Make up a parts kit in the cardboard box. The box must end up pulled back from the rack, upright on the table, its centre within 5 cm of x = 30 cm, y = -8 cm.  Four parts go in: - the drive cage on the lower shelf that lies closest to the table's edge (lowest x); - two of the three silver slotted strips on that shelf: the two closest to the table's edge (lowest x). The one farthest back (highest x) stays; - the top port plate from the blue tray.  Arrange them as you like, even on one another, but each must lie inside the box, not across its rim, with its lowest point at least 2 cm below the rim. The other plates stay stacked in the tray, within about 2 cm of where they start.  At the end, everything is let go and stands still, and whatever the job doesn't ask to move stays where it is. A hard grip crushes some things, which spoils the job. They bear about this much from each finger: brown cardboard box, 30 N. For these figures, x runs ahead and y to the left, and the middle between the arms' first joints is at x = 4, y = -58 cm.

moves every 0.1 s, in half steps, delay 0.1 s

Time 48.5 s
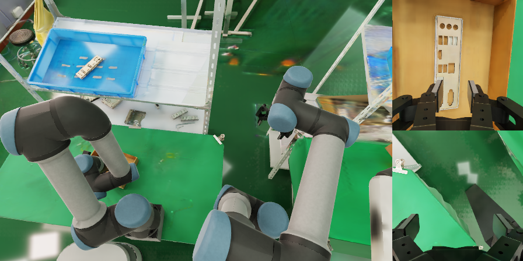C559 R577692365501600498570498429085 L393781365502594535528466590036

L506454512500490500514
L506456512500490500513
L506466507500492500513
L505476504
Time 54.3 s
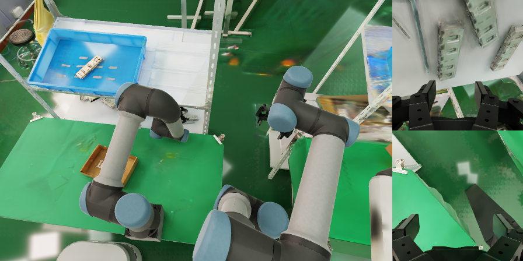C559 R577692365501600498570498429085 L494810466556573540482463591046

L490546517469514505500
L488544516467514504500
L490546513472512502500
L490546511479508501500
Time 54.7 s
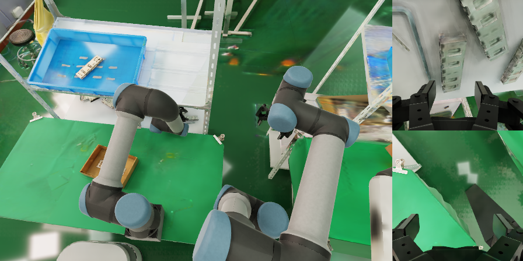C559 R577692365501600498570498429085 L493816468556578528488474596046

L492546507484506501500
L494542504491504500500
L495538502494502499500
L496528500
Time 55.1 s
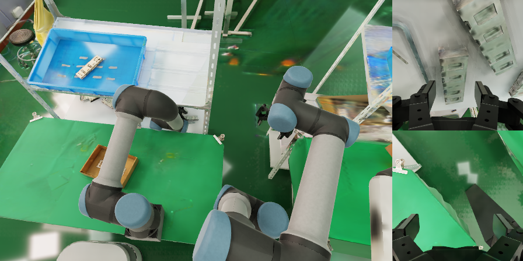C559 R577692365501600498570498429085 L492821470556580520491481598046

L496518500
L496510500498500499460
L496504500500500500460
L496500500500500500460
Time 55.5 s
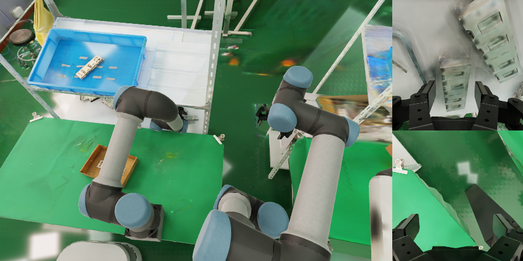C559 R577692365501600498570498429085 L492823470556580519492482598046

hold
L497498501500500500467
L500498500500500500470
L500486500500500500470
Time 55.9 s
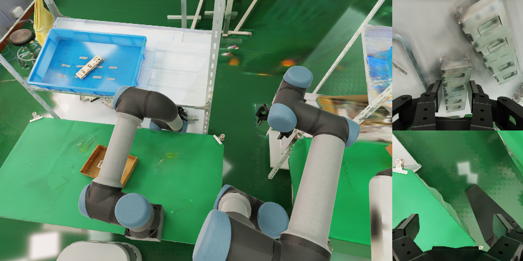C559 R577692365501600498570498429085 L492824470556580519492482598030

L500474500500500500470
L500468500
L503458499504498497490
L503454499507498494490
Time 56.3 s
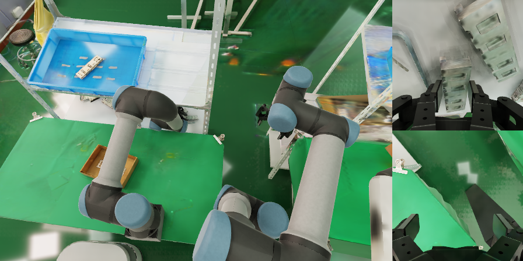C559 R577692365501600498570498429085 L492822469556580519492483598030

L504454497510498494490
L504452495514496489490
L505450494518496486490
L505452494518494486490
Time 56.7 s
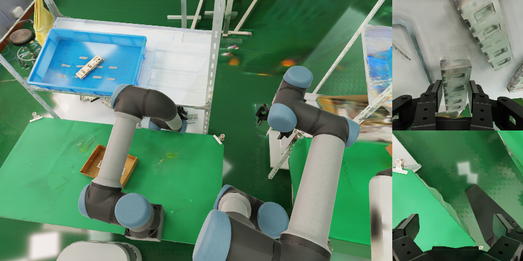C559 R577692365501600498570498429085 L492818469558578522490480597030

L504450491518494484490
L505448489518496484490
L505452489516496485490
L504450486516496485490
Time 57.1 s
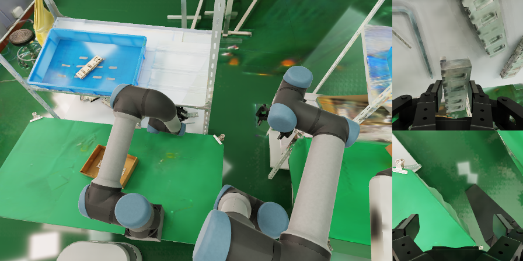C559 R577692365501600498570498429085 L492813468562573529487474596030

L502450486517496484490
L502454486516496485490
L501452483516498485490
L501452483518498486490
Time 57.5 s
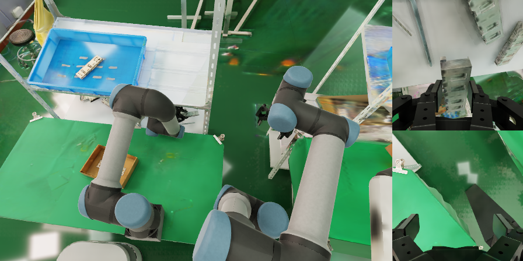C559 R577692365501600498570498429085 L492808466566567534483468593030

L501454483515498487490
L502464487511498490490
L502474492508498493490
L502482496504500495490
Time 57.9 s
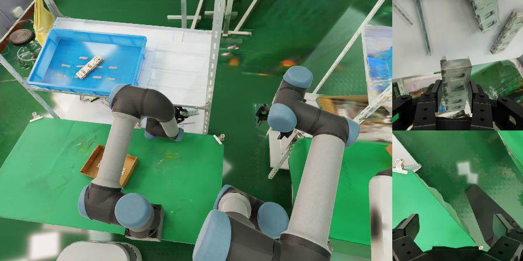C559 R577692365501600498570498429085 L492803464569561538481464591030

L503488499
L502490501
L502492501
L502492501
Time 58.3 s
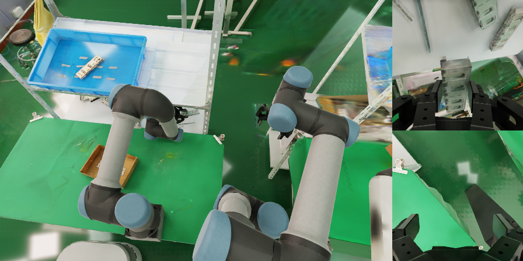C559 R577692365501600498570498429085 L492802463570560539480463591030

L502494501
L502496501
hold
hold
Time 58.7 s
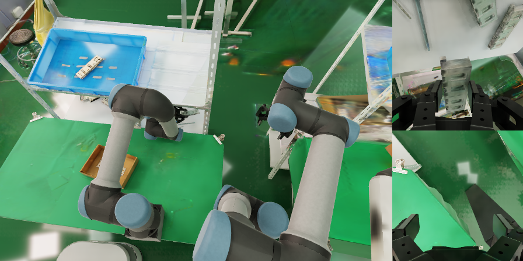C559 R577692365501600498570498429085 L493801463570560539480463591030

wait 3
L481498498499496502490
L430488493496486500490
L354470481491472500490
L264450461487454500490
L292454463487458498490
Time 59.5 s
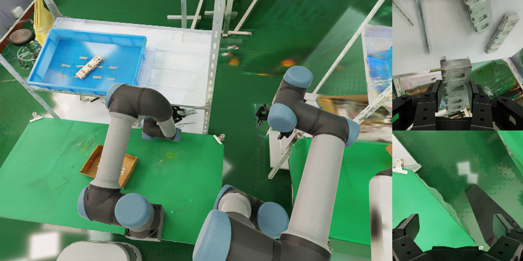C559 R577692365501600498570498429085 L485800463568561542476464590030

L232440430483444499490
L296454440487456498490
L237440397484442497490
L297454415487456498490
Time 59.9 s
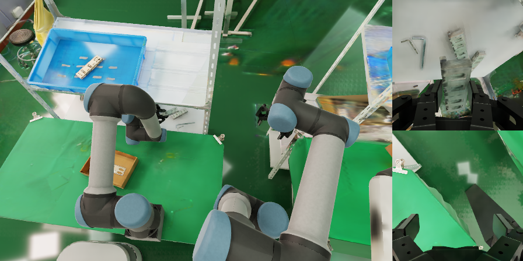C559 R577692365501600498570498429085 L457793456559563551458470586030

L242438362482440496490
L302450386486452496490
L257436327483436494490
L317450360487450494490
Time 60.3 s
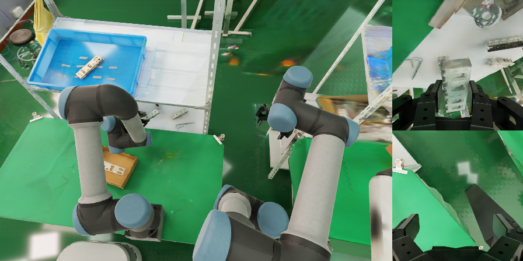C559 R577692365501600498570498429085 L429787443547566558440476576030

L287438301484436492490
L341452340487450494490
L325442286485436490490
L371456333488452492490
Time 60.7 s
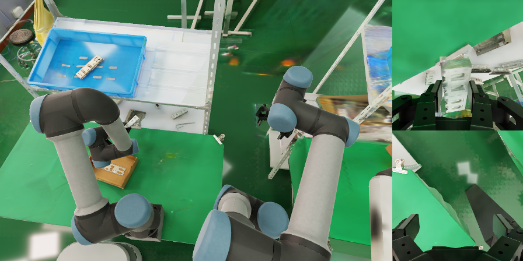C559 R577692365501600498570498429085 L405780423535569564423482561030

L367448286487440490490
L376444257485436489490
L407454301489448490490
L421456294489446490490
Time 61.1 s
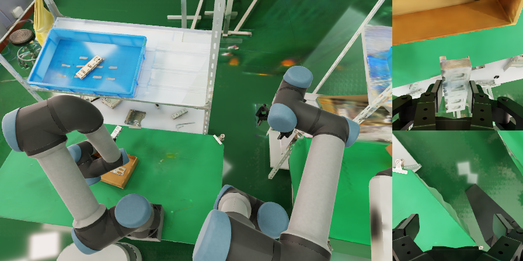C559 R577692365501600498570498429085 L389774398522571567410489542030

L444462316489452490490
L459470348493460492490
L476478393494472495490
L487488434497482496490
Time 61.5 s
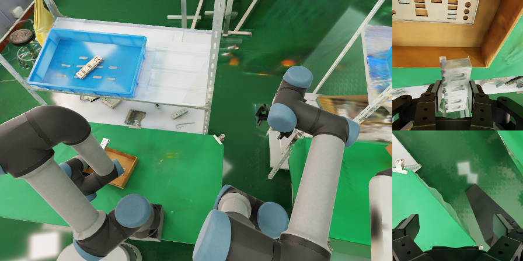C559 R577692365501600498570498429085 L381769376511573567403494523030

L493494463498490499490
L497498483
L498498490
L498500495
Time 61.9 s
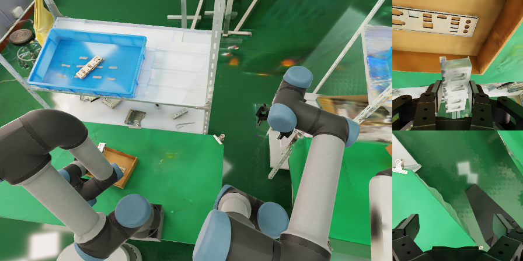C559 R577692365501600498570498429085 L380768370508574567402495518030

hold
hold
hold
hold
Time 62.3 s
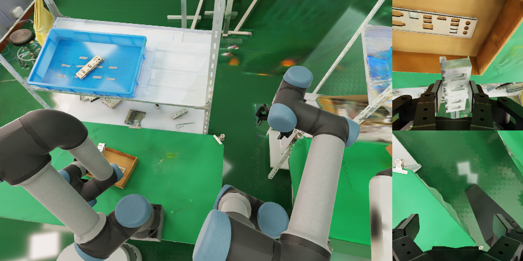C559 R577692365501600498570498429085 L380768370507574567402495517030

hold
L500512500498504499490
L500524500494506499490
L501532498494508499490
L499540497492508498490
L499544497492510498490
L499542497492510498490
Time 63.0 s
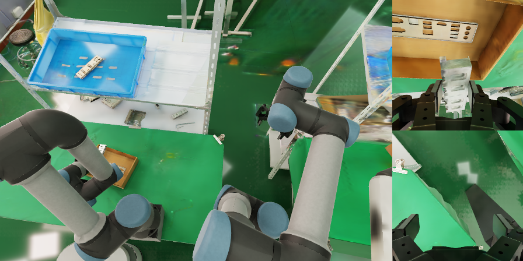C559 R577692365501600498570498429085 L379771369509576565402495520030

L500544496492510498490
L501546494492510498490
L503542495492510498490
L503544495492510498490
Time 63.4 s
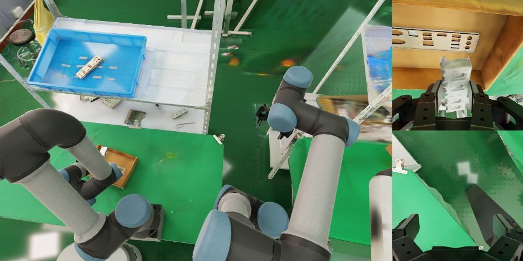C559 R577692365501600498570498429085 L379776369512578562403496524030

L503546493492510498490
L503542493492510498490
L502544492492510498490
L502546490492512498490
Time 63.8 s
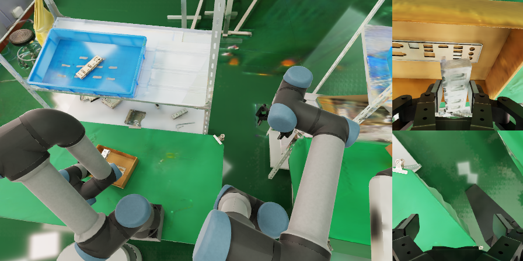C559 R577692365501600498570498429085 L380781368515580559404497528030

L502544492493510497490
L503546493493510497490
L503546493495508497490
L503542495495506497490
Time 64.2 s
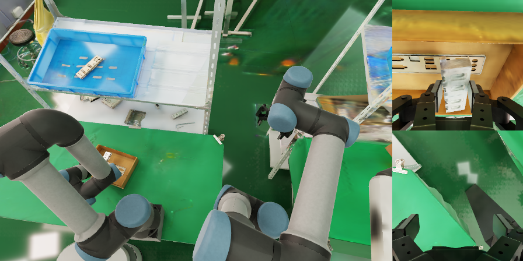C559 R577692365501600498570498429085 L380786367518581556405499532030

L504538497496504498490
L503536499
L503526499
L500518500
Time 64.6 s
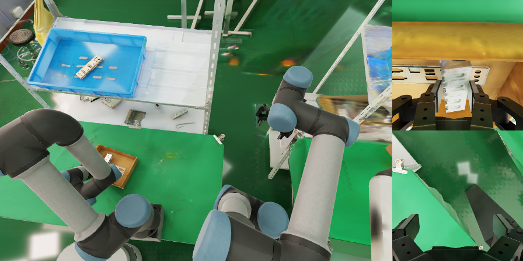C559 R577692365501600498570498429085 L380791366519582554406500534030

L500512500500502500517
L499508502500502500517
L499506502500502500517
L501504503500500500517
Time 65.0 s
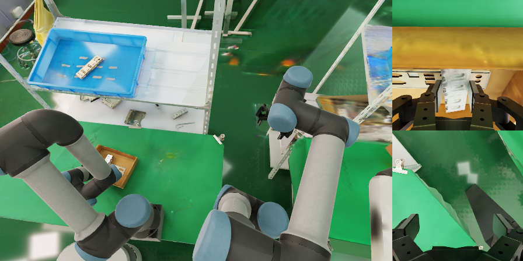C559 R577692365501600498570498429085 L380792366520582554406500534032

L502490501500500500512
L502478501
L502466501
L502458501
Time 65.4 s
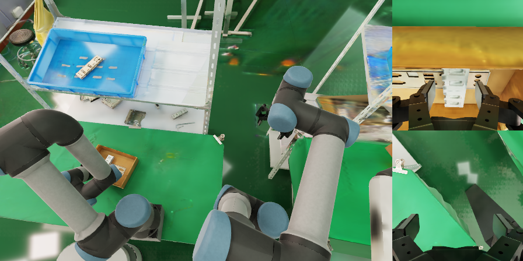C559 R577692365501600498570498429085 L380792366520582554406500534047

L504454502500502500500
L506452501500504500500
L512452503499508502508
L515452505499512502508
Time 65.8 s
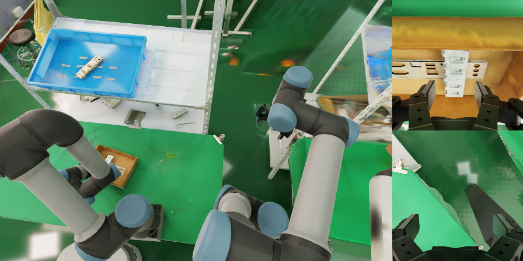C559 R577692365501600498570498429085 L380787366520582554406500535047

L519454507499514502508
L522454506497514501509
L524454505497516501500
L526454506497516501500
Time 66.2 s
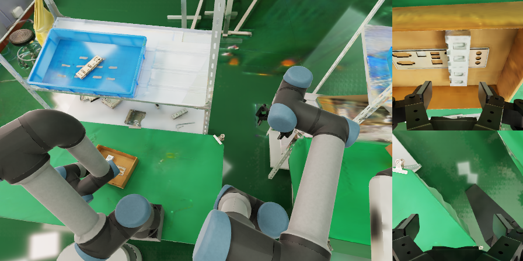C559 R577692365501600498570498429085 L382781367522582552408500539055

L527454504499516502500
L528454502499516502500
L528456502499516502500
L529456500498516504500
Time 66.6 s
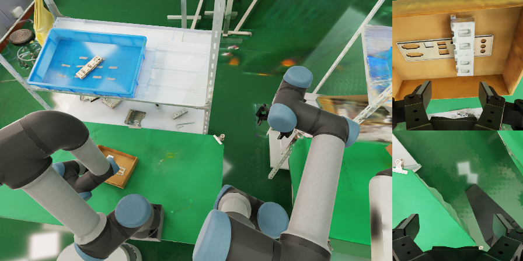C559 R577692365501600498570498429085 L384776368525583550411499545055

L529456499498518504500
L529458499498516504500
L523468498499514502500
L518478500499508502500
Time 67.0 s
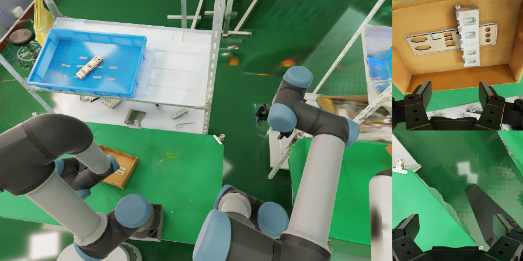C559 R577692365501600498570498429085 L387771368527584548414499551055

L512486499
L507492499
L505496498
L504498500
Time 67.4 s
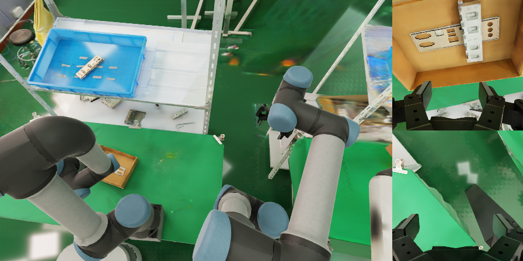C559 R577692365501600498570498429085 L389769368528584547415498553055

L504498500
L503500504500502500500
L501500512503508504500
L500502524506514507500
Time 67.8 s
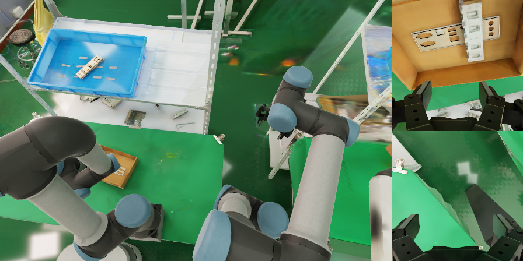C559 R577692365501600498570498429085 L389769368528584547415498553055

L498504541509524513500
L498508561514534518500
L497510581517544524500
L500514598521554530500
